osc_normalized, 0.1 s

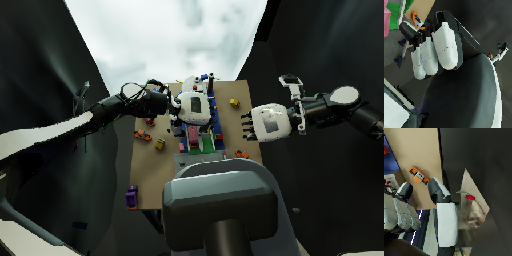R 367 -182 125, -25 0 -97, 5 -100 -1, 27, tips 43 100 66, 46 47 72, 22 75 5, 35 74 -9, 46 75 -28. L 402 20 97, -50 -12 -86, 14 -99 6, 42, tips 38 -107 74, 39 -40 76, 22 -73 14, 35 -74 -2, 50 -73 -16. Camera 22 43 765, 51 -3 -86, -4 -100 1

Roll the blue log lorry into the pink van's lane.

[0.000, 0.000, 0.000, 0.000, 0.000, 0.000, 0.33, 0.000, 0.000, 0.000, 0.000, 0.000, 0.000, 0.000, 0.000, 0.000, 0.000, 0.000, 0.000, 0.000, 0.000, 0.000, 0.071, 0.055, 0.043, 0.001, -0.002, 0.068, -0.81, -0.007, -0.030, 0.003, -0.003, 0.029, 0.005, 0.000, 0.000, 0.000, 0.000, 0.000, 0.000, 0.000, 0.000, 0.000]
